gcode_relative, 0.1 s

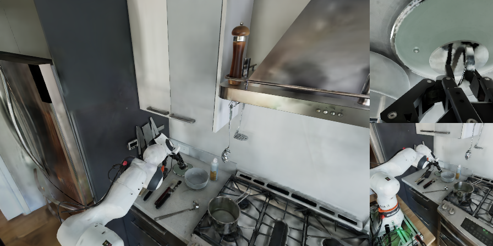R 794 283 45, 42 -37 -83, 65 76 -1, 25. Camera -64 -490 988, 67 60 -44, 66 -75 0

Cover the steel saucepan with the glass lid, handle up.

G91 G1 X-0.3 Y0.2 Z-0.4 A0.0 B0.0 C0.0 S0.2
